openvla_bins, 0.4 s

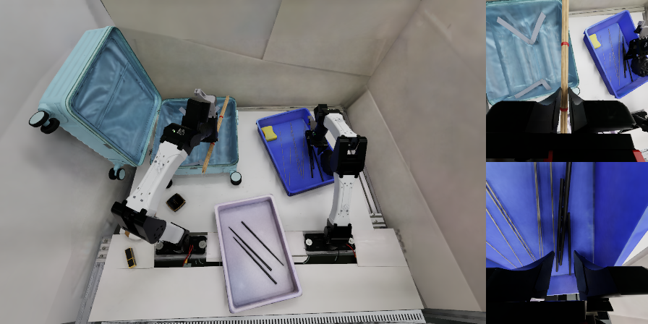R 364 -52 1100, 0 46 89, 100 -4 2, 43. L -111 -108 813, 20 -31 93, 98 10 -18, 14. Camera 946, 0 -52 -86

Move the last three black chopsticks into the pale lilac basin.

128 132 135 128 128 128 115 128 128 128 128 128 128 0
